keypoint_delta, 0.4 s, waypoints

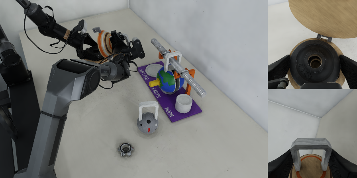R -58 513 795, -1 8 100, 30 95 -8, 62. L -185 585 832, 76 64 10, 11 3 -99, 94. Camera 669, -1 71 71, 100 1 0

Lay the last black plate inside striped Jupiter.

R500500500512538497488461503 L498504498494500536504505456
